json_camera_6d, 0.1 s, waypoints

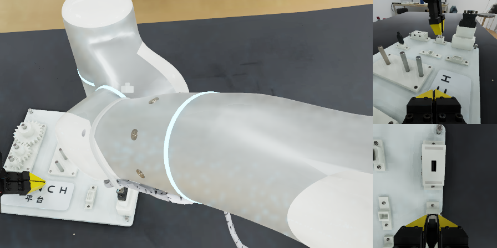R -116 76 790, 3 66 75, 99 7 -9, 12. L -310 127 788, 72 16 68, 29 81 -50, 0. Camera 762, 0 -53 -85
{"right": {"position": [-0.116, 0.076, 0.790], "rotation": [0.112, -0.748, 0.654, 0.993, 0.066, -0.095], "gripper": 0.012}, "left": {"position": [-0.310, 0.127, 0.788], "rotation": [0.634, -0.557, -0.536, 0.289, 0.814, -0.504], "gripper": 0.000}}

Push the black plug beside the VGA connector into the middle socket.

{"right": {"position": [-0.114, 0.079, 0.790], "rotation": [0.109, -0.764, 0.636, 0.994, 0.072, -0.083], "gripper": 0.000}, "left": {"position": [-0.311, 0.130, 0.789], "rotation": [0.632, -0.563, -0.532, 0.292, 0.810, -0.509], "gripper": 0.000}}
